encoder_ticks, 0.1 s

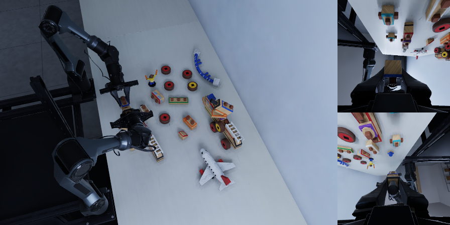R joints 28 87 -43 74 58 64, 187 -15 194, -11 85 -52, -99 -10 4, 31. L joints -18 81 -27 -87 56 -50, 179 56 175, 7 -88 -47, 99 10 -5, 31. Camera 180 -662 1129, 15 54 -83, 97 -26 0
2368,3041,1556,2889,2705,2773,31,1846,2971,1746,1063,2686,1474,31

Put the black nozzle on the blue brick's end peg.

2374,3044,1555,2892,2702,2771,20,1846,2971,1746,1063,2686,1474,20
